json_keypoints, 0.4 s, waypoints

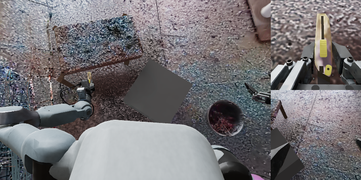R 307 -449 537, 76 31 -58, 39 -92 2, 101. L 362 342 50, 71 13 -69, 19 -98 0, 26. Camera 109 14 1202, 18 1 -98, 7 -100 0
{"right": {"points": [216.4, -486.3, 606.3, 283.4, -393.4, 535.8, 331.1, -505.0, 538.5]}, "left": {"points": [277.0, 326.0, 133.3, 366.5, 319.1, 50.3, 357.8, 364.7, 50.2]}}

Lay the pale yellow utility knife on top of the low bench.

{"left": {"points": [194.5, 301.3, 268.3, 279.7, 305.7, 183.4, 276.3, 325.4, 183.4]}}
